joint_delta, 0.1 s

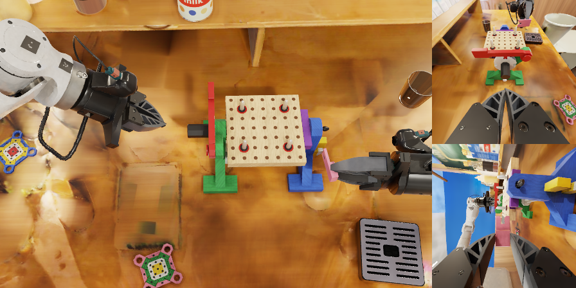R joints 23 -26 -81 -95 129 24 69, 318 -179 155, 14 98 -12, 3 -13 -99, 25. L joints -12 -32 29 -91 -57 6 -56, 424 130 158, -2 -69 -72, -100 1 1, 6. Camera 94 39 784, 42 -1 -91, -4 -100 0

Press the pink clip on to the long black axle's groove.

R444484529532523489529475 L500500500500500500500499
